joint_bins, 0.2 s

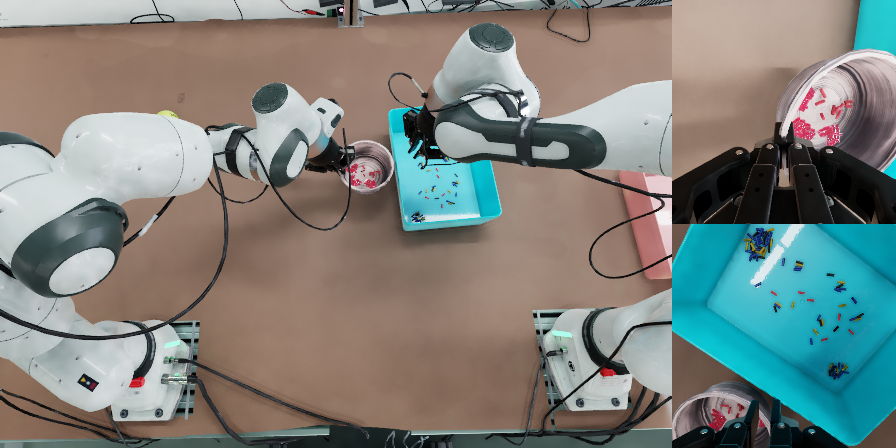R joints 35 8 5 -123 10 136 85, 422 -128 191, -3 16 -99, -79 -61 -8, 15. L joints -33 21 -13 -124 -24 158 -28, 418 47 113, 2 -35 -94, 6 -93 35, 6. Camera -20 55 1069, 30 1 -96, -3 -100 -2

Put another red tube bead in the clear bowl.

127 126 124 109 115 139 130 43 128 128 128 128 128 128 128 1
